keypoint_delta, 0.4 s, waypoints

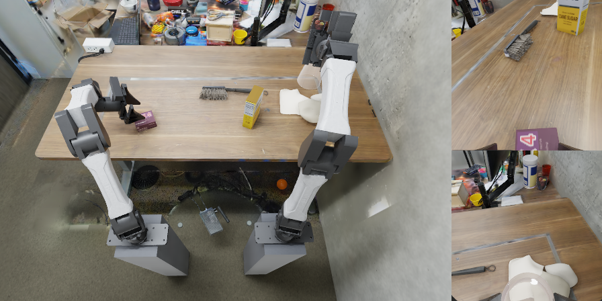R 315 535 677, 17 52 83, 98 0 -20, 59. L -350 780 665, 81 43 41, 39 14 -91, 74. Camera 861, 1 85 52, 100 -1 0

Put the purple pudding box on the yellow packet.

R500501500541502490461501507 L501525497502493498504507490
